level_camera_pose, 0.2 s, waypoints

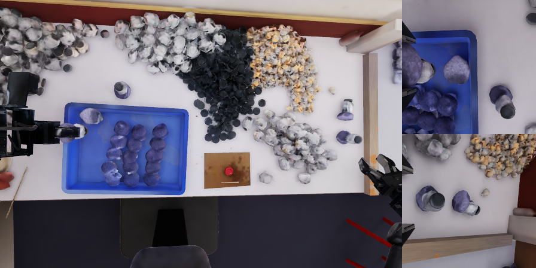R 675 730 -108, -11 73 67, 99 0 17, 62. L -290 690 -9, 21 98 -1, 98 -21 -5, 56. Camera 854, 12 99 -2, 99 -12 0
R669683223489573567599500517062 L427673248521598499598479495056

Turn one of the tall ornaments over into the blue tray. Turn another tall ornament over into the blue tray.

R669684224489573567599500517062 L427674248518598499598482496045
